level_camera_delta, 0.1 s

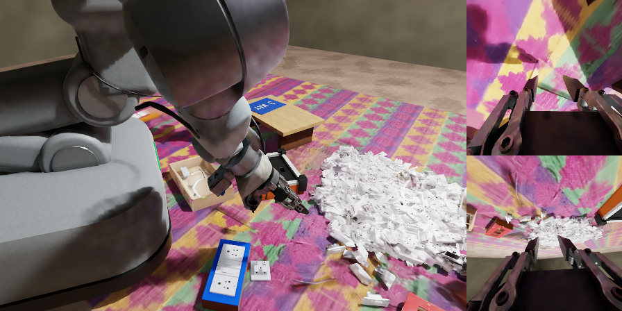R 168 492 584, 68 71 18, -25 0 97, 40. L -43 583 1201, 8 99 7, 100 -8 0, 50. Camera 663, 0 51 86, 100 0 0

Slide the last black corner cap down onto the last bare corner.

R500500500500500500501 L485504522511504501501
